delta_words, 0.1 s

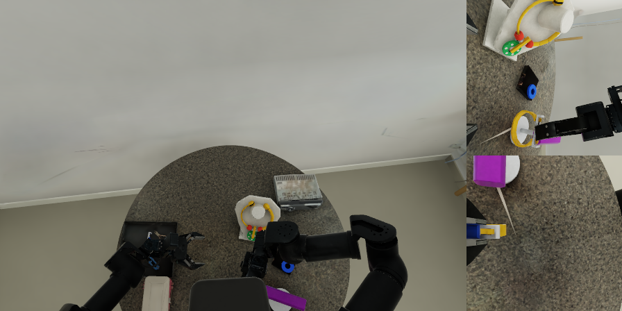R 68 1233 180, -14 94 -31, -96 -5 29, 16. L -96 1245 278, 93 37 4, 5 -1 -100, 90. Camera 1388, 1 88 48, 100 -1 0

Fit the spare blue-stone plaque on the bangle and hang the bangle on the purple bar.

R right 10 down 1 near 14 tipnear 1 cw 1 tipright 1 close 16 L right 0 tipaway 0 open 1
